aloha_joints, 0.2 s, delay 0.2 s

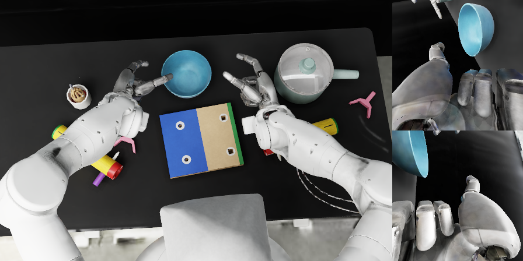R joints 71 -43 -6 80 0 -33 20, 595 -120 138, 55 83 1, -66 43 61, 95, tips -70 -37 198, -72 -152 197, -30 -76 98, -10 -80 92, 9 -86 81. L joints 104 -26 -44 75 16 -28 -3, 607 82 127, 30 -81 -50, 59 57 -57, 99, tips -60 42 194, -63 158 194, -25 80 97, -5 82 91, 13 87 82. Camera 124 27 1283, 26 -3 -96, -11 -99 0
[1.818, -0.452, -0.763, 1.310, 0.271, -0.492, -0.048, 1.00, -0.060, 0.042, 0.194, -0.063, 0.158, 0.194, -0.025, 0.080, 0.097, -0.005, 0.082, 0.091, 0.013, 0.087, 0.082, 1.243, -0.759, -0.104, 1.396, 0.002, -0.575, 0.355, 1.00, -0.070, -0.037, 0.198, -0.072, -0.152, 0.197, -0.030, -0.076, 0.098, -0.010, -0.080, 0.092, 0.009, -0.086, 0.081]

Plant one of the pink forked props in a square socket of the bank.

[1.880, -0.346, -0.888, 1.367, 0.308, -0.537, -0.151, 1.00, -0.060, 0.042, 0.194, -0.063, 0.158, 0.194, -0.025, 0.080, 0.097, -0.005, 0.082, 0.091, 0.013, 0.087, 0.082, 1.243, -0.759, -0.104, 1.396, 0.002, -0.575, 0.355, 1.00, -0.070, -0.037, 0.198, -0.072, -0.152, 0.197, -0.030, -0.076, 0.098, -0.010, -0.080, 0.092, 0.009, -0.086, 0.081]
